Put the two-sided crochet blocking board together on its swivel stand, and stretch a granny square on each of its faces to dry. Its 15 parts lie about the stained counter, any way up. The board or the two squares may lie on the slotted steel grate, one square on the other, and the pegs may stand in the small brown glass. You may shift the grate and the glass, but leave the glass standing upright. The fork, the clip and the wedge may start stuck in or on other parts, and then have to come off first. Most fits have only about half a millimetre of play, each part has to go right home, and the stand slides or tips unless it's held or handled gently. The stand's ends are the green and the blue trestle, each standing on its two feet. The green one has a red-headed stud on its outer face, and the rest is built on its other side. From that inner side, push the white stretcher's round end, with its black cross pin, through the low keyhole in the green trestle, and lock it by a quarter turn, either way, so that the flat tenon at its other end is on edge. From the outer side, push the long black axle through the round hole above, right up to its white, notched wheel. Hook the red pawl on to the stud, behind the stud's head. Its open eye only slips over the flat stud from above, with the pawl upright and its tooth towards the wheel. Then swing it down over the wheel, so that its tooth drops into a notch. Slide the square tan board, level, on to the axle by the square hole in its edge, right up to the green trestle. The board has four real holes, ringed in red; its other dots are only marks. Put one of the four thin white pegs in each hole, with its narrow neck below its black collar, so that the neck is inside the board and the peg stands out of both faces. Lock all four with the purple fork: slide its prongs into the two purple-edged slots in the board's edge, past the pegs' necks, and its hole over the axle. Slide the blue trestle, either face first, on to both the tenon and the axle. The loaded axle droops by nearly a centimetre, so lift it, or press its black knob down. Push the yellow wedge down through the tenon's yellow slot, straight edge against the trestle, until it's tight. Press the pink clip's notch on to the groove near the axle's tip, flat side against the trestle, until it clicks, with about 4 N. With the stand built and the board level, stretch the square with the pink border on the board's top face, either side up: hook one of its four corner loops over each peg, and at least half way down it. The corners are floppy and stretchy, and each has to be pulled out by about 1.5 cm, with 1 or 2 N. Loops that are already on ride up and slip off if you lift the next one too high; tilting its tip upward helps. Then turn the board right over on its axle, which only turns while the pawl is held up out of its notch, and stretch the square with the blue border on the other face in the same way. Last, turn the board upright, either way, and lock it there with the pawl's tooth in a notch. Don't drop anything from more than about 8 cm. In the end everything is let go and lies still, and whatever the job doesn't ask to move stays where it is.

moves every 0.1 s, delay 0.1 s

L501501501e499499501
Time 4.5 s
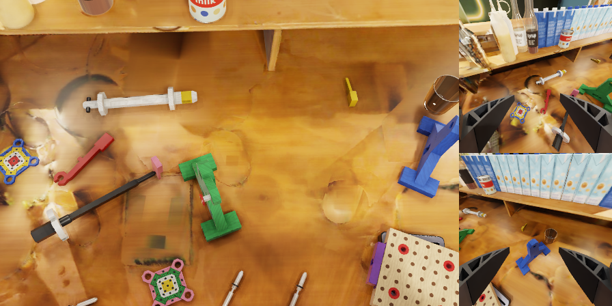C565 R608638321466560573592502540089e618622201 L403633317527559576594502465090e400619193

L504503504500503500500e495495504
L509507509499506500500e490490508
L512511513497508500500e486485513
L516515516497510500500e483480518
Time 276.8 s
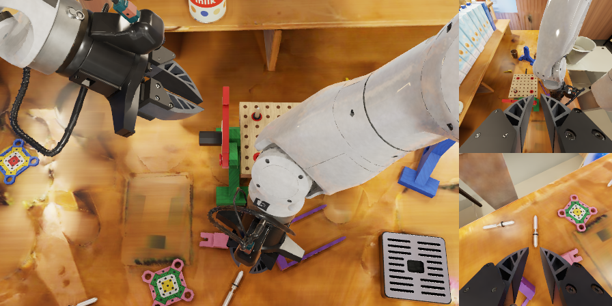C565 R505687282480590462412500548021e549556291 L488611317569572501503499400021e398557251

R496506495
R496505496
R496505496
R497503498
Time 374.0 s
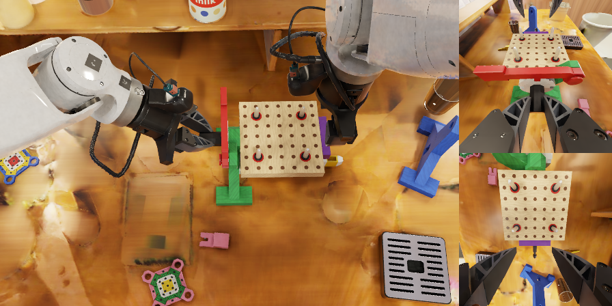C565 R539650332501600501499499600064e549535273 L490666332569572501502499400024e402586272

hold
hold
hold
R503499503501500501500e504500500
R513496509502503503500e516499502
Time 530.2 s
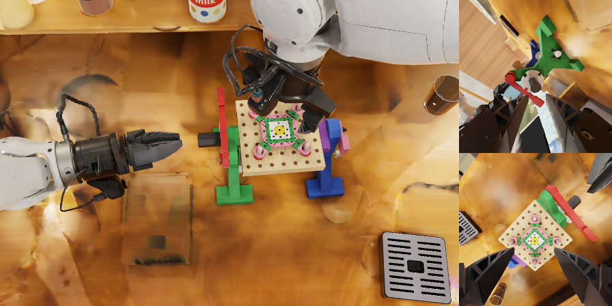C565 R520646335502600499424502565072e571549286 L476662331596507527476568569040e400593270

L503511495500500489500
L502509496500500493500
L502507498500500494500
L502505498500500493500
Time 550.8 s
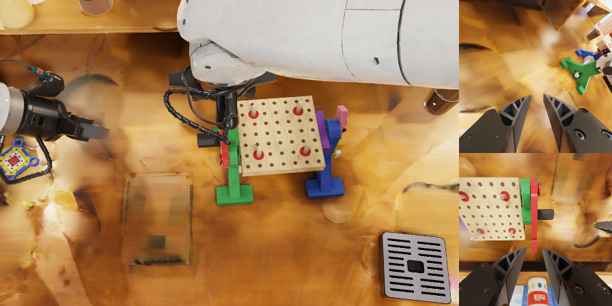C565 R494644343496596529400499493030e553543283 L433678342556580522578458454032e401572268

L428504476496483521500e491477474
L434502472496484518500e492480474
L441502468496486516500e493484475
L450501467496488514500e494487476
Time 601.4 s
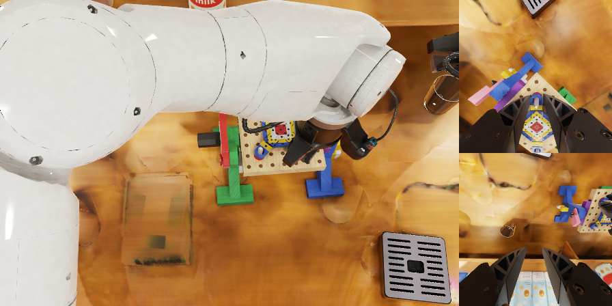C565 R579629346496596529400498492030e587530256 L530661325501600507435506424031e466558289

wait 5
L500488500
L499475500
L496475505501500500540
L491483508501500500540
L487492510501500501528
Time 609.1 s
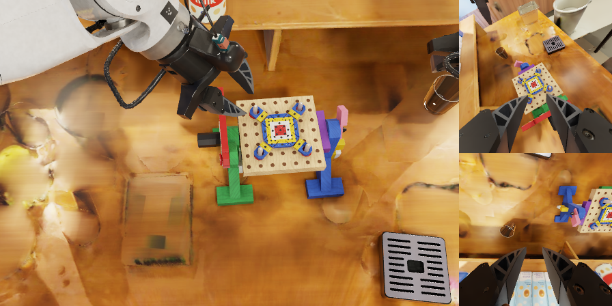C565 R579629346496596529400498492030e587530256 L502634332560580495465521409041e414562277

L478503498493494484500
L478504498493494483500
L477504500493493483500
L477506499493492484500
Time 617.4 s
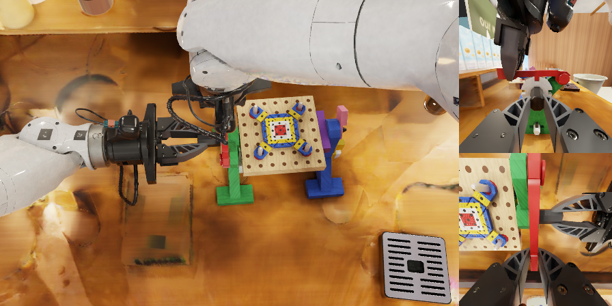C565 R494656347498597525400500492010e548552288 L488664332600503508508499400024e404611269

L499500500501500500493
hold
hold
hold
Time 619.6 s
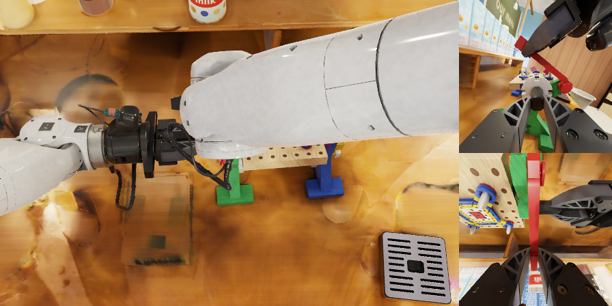C565 R494647345495582557400499493011e549541279 L488664332600502508508463407024e404611270

L501500500481500498490
L501500500481500498490
L501500500481500499490
L500500500481500499490
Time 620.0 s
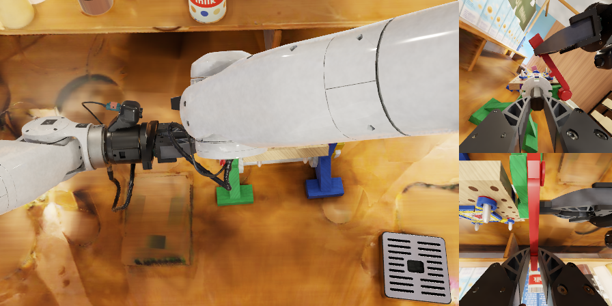C565 R494647345495582557400499493011e549541279 L488664332600502508507439421024e404611270

L500500500481500498490
L501500500481500498490
L501500500482501498490
L501500500482501499490
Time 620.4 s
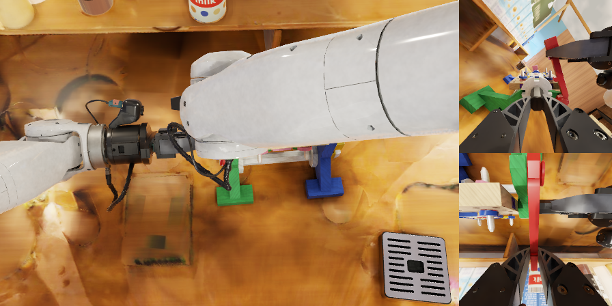C565 R494647345495582557400499493011e549541279 L488664332600502507506419442024e405610270

L501500500481500499490
L501500500481500498490
L500500500481500498490
L500500500481500499490
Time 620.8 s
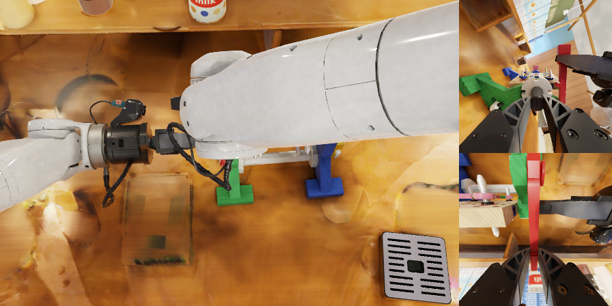C565 R494647345495582557400499493011e549541279 L488664332600501507503406467024e405610271

L501500500481500499490
L501500500481500499490
L501500500481500498490
L500500501490500499490
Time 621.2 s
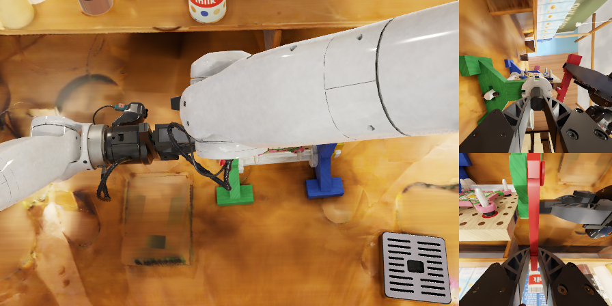C565 R494647345495582557400499493011e549541279 L488664331600501507501400495024e405610272

L500500501
hold
hold
R500501501498500499490
R500503502496500499490
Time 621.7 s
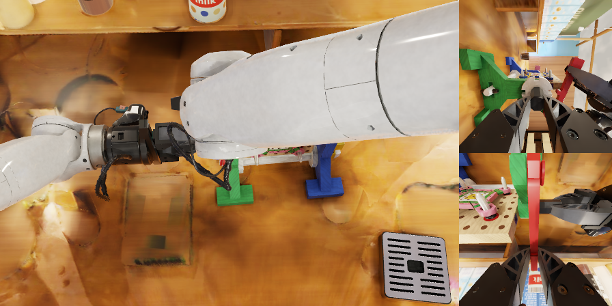C565 R494647345495583556400500492011e549541279 L488664332600501507501400500024e406610272

R500505502495501500490
R500505502495501500490
R500505502495500500490
R500505502495500500490
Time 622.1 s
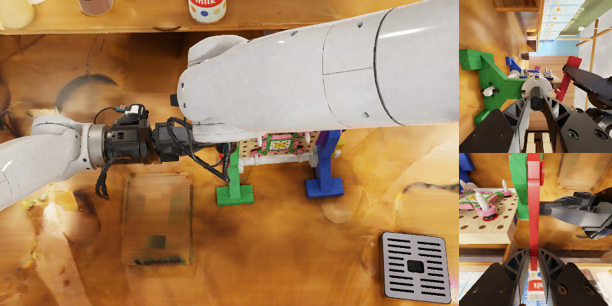C565 R494648345496586551400500492011e549542281 L488664332600501507501400500024e406610272

R501505502496501500490
R501505502496501500490
R500505501495500500490
R500506501494500500490
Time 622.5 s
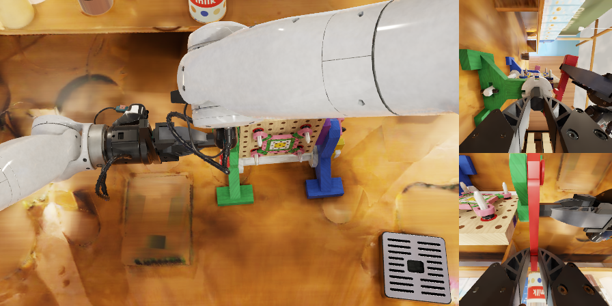C565 R494650346496589545400500492011e549544282 L488664332600501507501400500024e406610272

R500506502495501500490
R501505502496501500490
R500505501495500499490
R500505501495500499490
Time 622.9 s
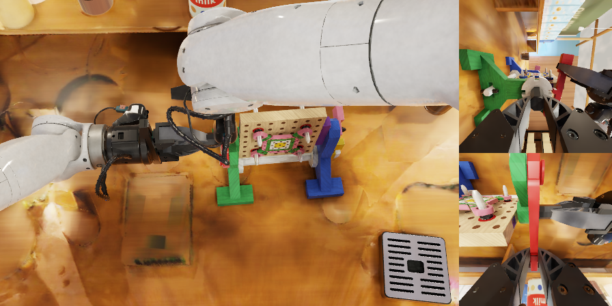C565 R494652346497592539400500492011e549546284 L488664332600501507501400500024e406610272

R500505501495500500490
R500506501495501500490
R501506501495501500490
R500505501495500500490
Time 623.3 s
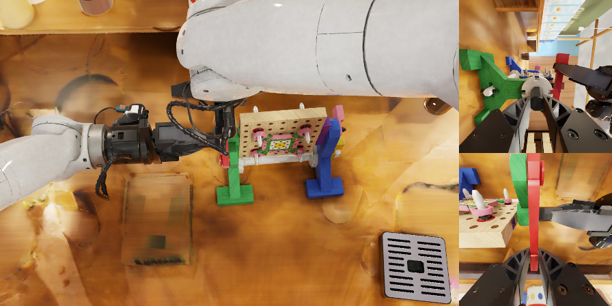C565 R494654346497595532400500492011e549548286 L488664332600501507501400500024e406610272

R500504501
R501502501
hold
hold
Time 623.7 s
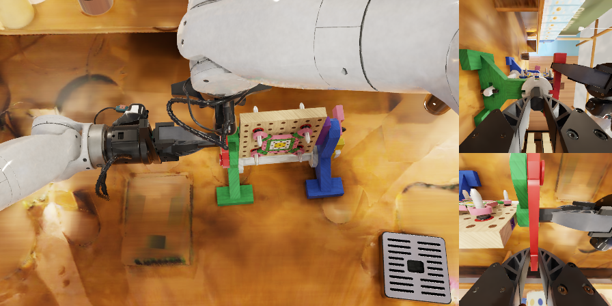C565 R494655347497596529400500492011e549550287 L488664332600501507501400500024e406610272

R501501500500500500521 L500500500500500500517
R501501500500500500521 L500500500500500500517
R501501500500500500516 L501500499500501500512
R500501500
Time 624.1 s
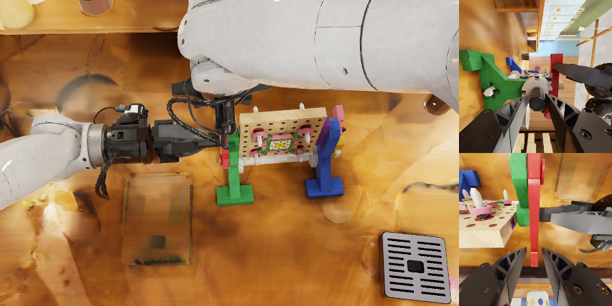C565 R494655347497596529400499492029e549550287 L487664332600501507501400500039e406610272

hold
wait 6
R500494498 L494500499
R501488496 L488500499
R500484495 L484501500
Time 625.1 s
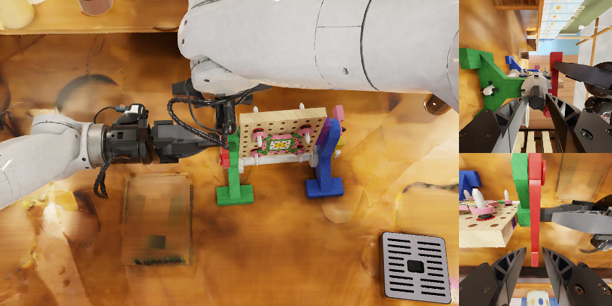C565 R494654346498596529400500492030e549549287 L487664331600501505501400500039e406610272

R499484495 L484501500
R499486496 L485500500
R499486496 L488498500
R500487496 L490496500
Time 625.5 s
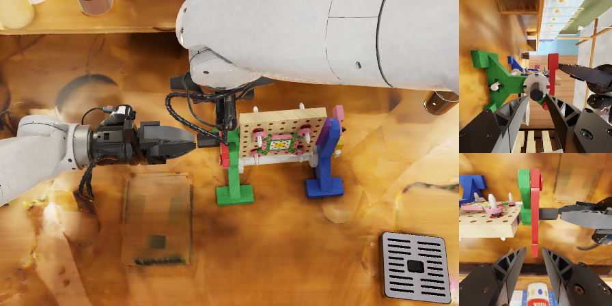C565 R494648345498596529400500492030e550546284 L481664331600501506501400500039e405609271

R499487497 L492494500
R500488498 L493494500
R499488498 L494495500
R499490497 L494496500
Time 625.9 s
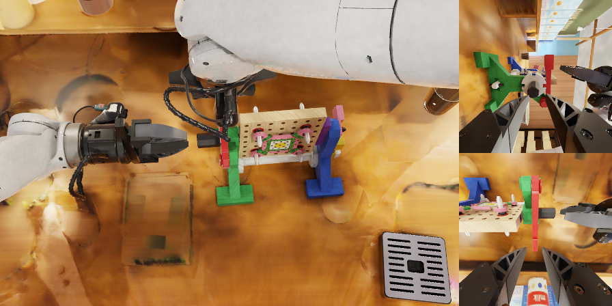C565 R495644344498596529400500492030e552544283 L478662331600501506501400500039e403608270

R499492497 L496497500
R499481498 L497484500
R499470499 L498472500
R498476501 L498477502
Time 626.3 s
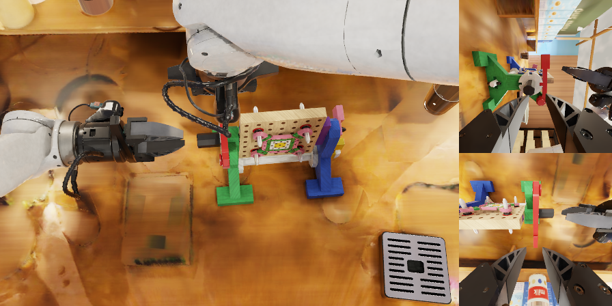C565 R495638343498596528400500492030e552542281 L477658330600501506501400501039e402606269

R499491501 L499490502
hold
hold
hold
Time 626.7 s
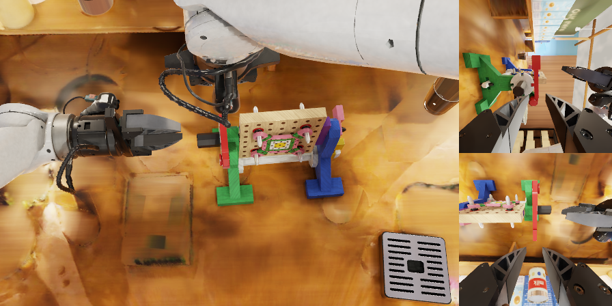C565 R494634344497596529400500492030e553540279 L477654331600501506501400500039e400604267

hold
hold
hold
hold
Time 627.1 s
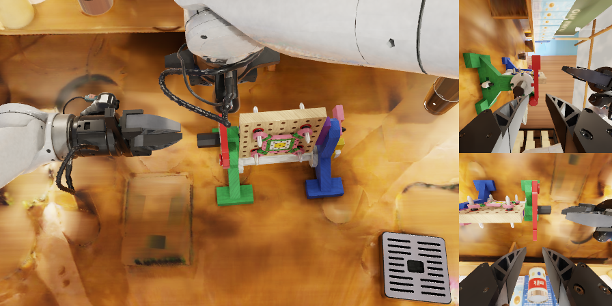C565 R494634344497596529400500492030e553540279 L477654331600501506501400500039e400604267

hold
hold
hold
hold
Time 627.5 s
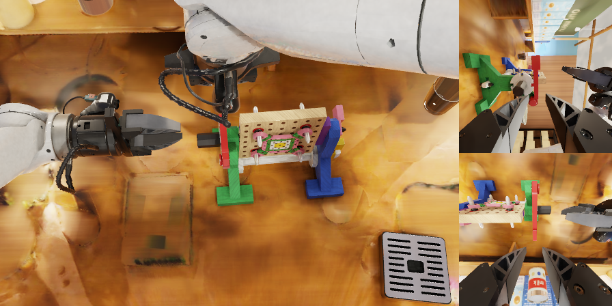C565 R494634344497596529400500492030e553540279 L477654331600501506501400500039e400604267

hold
hold
hold
hold
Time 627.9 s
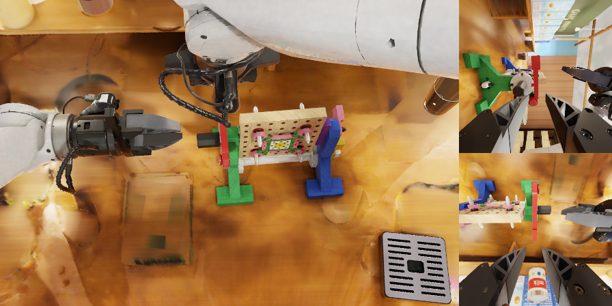C565 R494634344497596529400500492030e553540279 L477654331600501506501400500039e400604267

done
